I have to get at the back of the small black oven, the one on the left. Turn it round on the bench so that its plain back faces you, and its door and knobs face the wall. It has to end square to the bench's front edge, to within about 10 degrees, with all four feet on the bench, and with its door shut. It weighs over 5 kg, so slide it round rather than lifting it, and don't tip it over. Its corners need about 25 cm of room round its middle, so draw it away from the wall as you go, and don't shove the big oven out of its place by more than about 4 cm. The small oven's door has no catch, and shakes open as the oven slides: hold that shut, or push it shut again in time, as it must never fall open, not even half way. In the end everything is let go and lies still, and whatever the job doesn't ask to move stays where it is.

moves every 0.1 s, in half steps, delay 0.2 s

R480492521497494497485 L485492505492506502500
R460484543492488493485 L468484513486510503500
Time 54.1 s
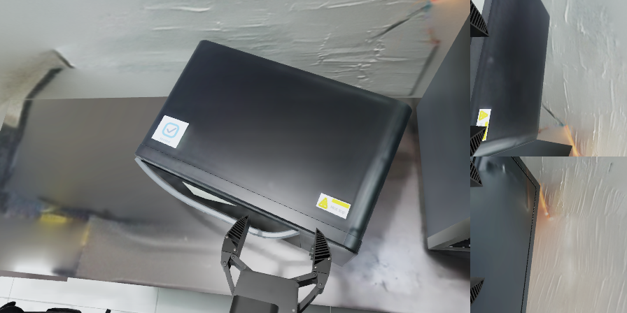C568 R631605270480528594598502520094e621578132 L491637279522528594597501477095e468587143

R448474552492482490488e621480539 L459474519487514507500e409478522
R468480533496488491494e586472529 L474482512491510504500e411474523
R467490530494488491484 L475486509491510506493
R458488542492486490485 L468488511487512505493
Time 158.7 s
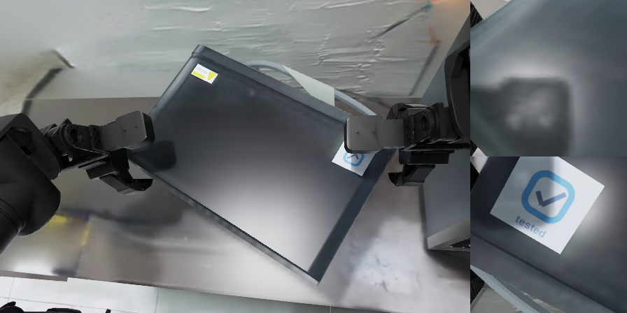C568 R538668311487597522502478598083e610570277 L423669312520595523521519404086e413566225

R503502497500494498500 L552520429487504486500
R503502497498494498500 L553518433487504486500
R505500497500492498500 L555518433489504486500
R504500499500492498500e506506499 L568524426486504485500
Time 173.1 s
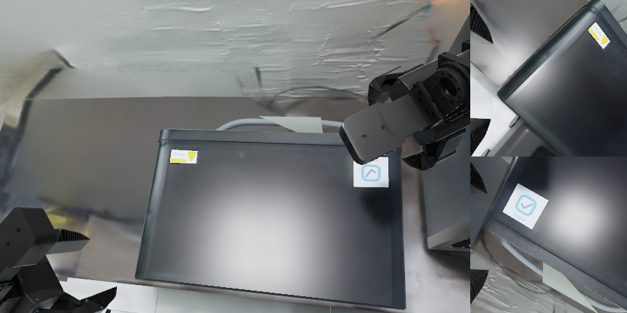C568 R531634306486598516457479588083e614554277 L424636259532592523560499420084e429515194

hold
hold
hold
hold
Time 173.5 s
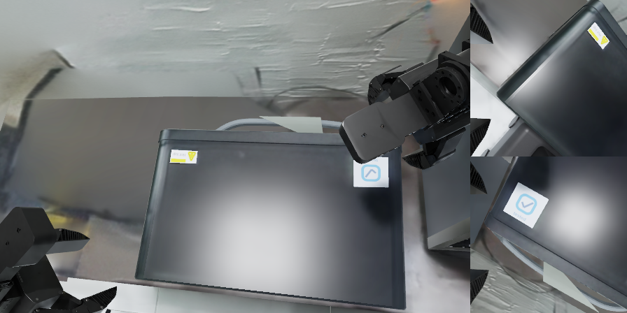C568 R531633306486598517457479588083e614554277 L424636259532592523560499420084e429515194

hold
hold
hold
hold
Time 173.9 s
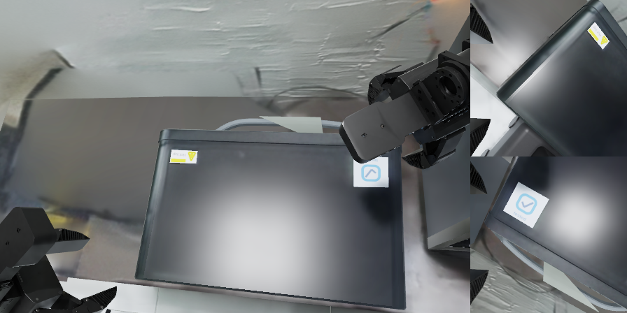C568 R531633306486598517458479588083e614554277 L424636259532592523560499420084e429515194

hold
hold
hold
hold
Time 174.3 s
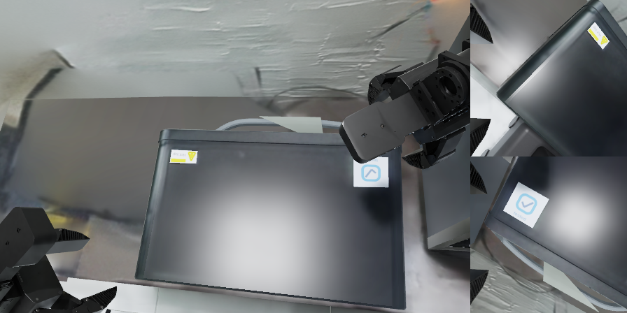C568 R531633306486598517458479588083e614554277 L424636259532592523560499420084e429515194

done
